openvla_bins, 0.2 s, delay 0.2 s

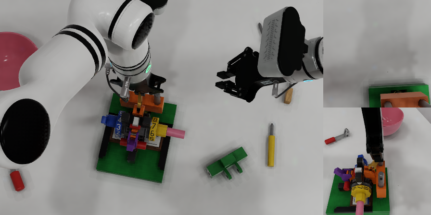R 106 -47 923, -64 12 76, 18 -94 30, 14. L -37 -31 939, 4 23 97, 98 20 -9, 6. Camera 1035, 0 -30 -95

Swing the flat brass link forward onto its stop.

128 128 128 128 128 128 51 128 128 129 128 128 128 0
